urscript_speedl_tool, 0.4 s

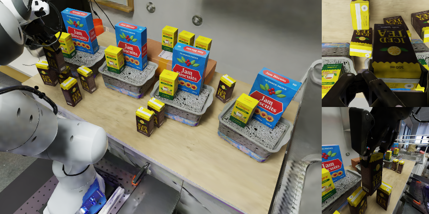R -430 529 801, 12 94 31, -89 -3 46, 62. Camera 790, 2 73 68, 100 -2 0

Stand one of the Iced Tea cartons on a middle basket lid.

speedl(in_tool([-0.060, -0.134, 0.008, 0.03, -0.01, -0.02]), a=5)
rq_move(191)
